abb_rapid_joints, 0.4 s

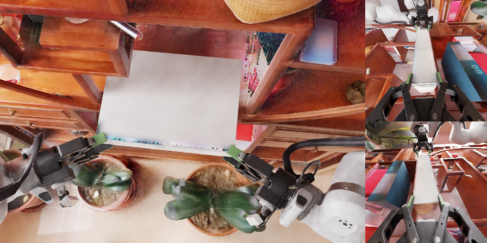R joints -33 47 13 -154 98 97 72, 328 -112 444, 47 88 1, 0 -1 100, 71. L joints 25 44 3 -151 -91 88 -73, 334 185 438, 48 -88 0, 0 0 -100, 71. Camera 164 -16 1291, 27 2 -96, 9 -100 0
T_ROB_R: MoveAbsJ [-32.7,46.7,13.5,-154.1,97.9,97.2,71.7], vmax, fine, tool0;
T_ROB_R: g_MoveTo 71.5;
T_ROB_L: MoveAbsJ [25.2,44.0,2.8,-151.1,-90.6,87.9,-72.6], vmax, fine, tool0;
T_ROB_L: g_MoveTo 71.2;

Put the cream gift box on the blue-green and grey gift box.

T_ROB_R: MoveAbsJ [-32.3,46.6,13.2,-154.2,98.1,98.2,71.1], vmax, fine, tool0;
T_ROB_R: g_MoveTo 34.5;
T_ROB_L: MoveAbsJ [25.2,44.2,3.0,-151.8,-90.1,87.8,-72.2], vmax, fine, tool0;
T_ROB_L: g_MoveTo 32.5;
